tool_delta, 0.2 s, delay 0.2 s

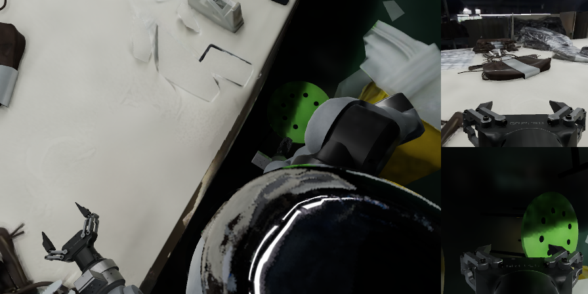R 226 1234 313, 18 83 53, 47 -54 70, 102. L -406 842 38, -68 28 68, 71 2 71, 102. Camera 1013, 0 97 25, 100 0 0

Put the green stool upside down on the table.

R479525524494500486500
